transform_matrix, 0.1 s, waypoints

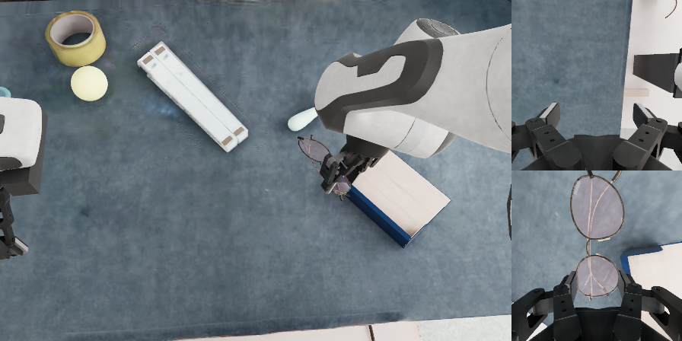R 458 -196 82, -13 28 -95, 39 -87 -31, 46. L 337 255 307, 1 -2 -100, -100 -1 -1, 85. Camera 62 -5 865, 48 -5 -88, -10 -99 0
right matrix: 0.911 0.392 -0.126 0.458 0.411 -0.867 0.280 -0.196 0.001 -0.307 -0.952 0.082; gripper: 0.046
left matrix: 0.007 -1.000 0.006 0.337 -1.000 -0.007 -0.021 0.255 0.021 -0.005 -1.000 0.307; gripper: 0.085

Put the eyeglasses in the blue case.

right matrix: 0.856 0.492 -0.157 0.436 0.517 -0.815 0.263 -0.273 0.001 -0.306 -0.952 0.083; gripper: 0.006
